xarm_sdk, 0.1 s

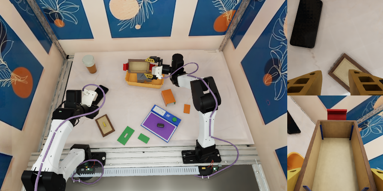R 470 -31 192, 22 97 -4, 57 -9 82, 72. L 232 262 151, 53 -20 -82, -35 -94 1, 32. Camera -172 -12 961, 51 0 -86, -2 -100 -2
right.set_servo_cartesian([470.4, -30.6, 191.9, 93.1, -35.2, 165.4])
right.set_gripper_position(656)
left.set_servo_cartesian([232.3, 261.5, 150.9, 179.6, -34.5, -20.3])
left.set_gripper_position(293)

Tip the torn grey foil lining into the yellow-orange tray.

right.set_servo_cartesian([436.4, -15.9, 169.7, 101.7, -50.6, 160.5])
right.set_gripper_position(562)
left.set_servo_cartesian([232.4, 261.5, 151.0, 179.6, -34.5, -20.3])
left.set_gripper_position(291)
